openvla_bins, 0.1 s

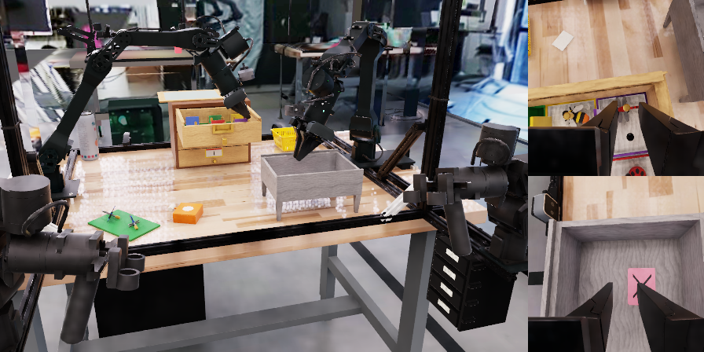R 86 -52 1161, -43 90 10, -23 -21 95, 18. L -50 -174 1313, 52 76 39, 13 38 -91, 18. Camera 503, 0 -93 -36

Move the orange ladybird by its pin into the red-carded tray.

128 128 128 128 128 128 59 117 126 133 126 120 133 57
